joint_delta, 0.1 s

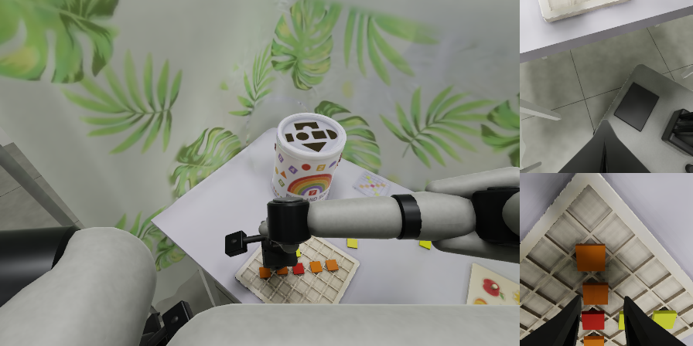R joints -42 22 -84 -113 -9 80 -43, 336 21 50, 2 1 -100, 100 8 2, 35. L joints 15 105 -57 -133 13 -17 8, 185 189 26, 38 -60 -71, -84 -54 0, 0. Torso joints 640. Base. Camera 66 58 619, 69 0 -72, 0 -100 0

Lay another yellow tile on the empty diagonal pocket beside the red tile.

R493557516474507487499501 B500500500
